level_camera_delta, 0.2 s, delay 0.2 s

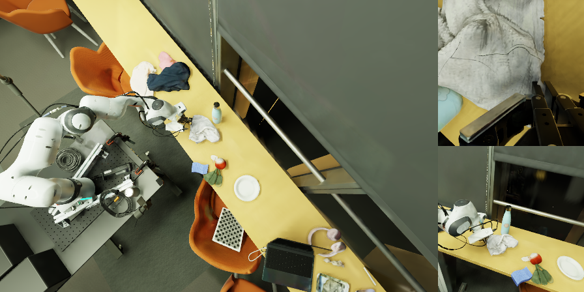R -219 1312 480, 38 93 2, -91 37 20, 9. Camera 1352, -1 97 23, 100 1 0

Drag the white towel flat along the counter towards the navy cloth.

R480504547498511500491
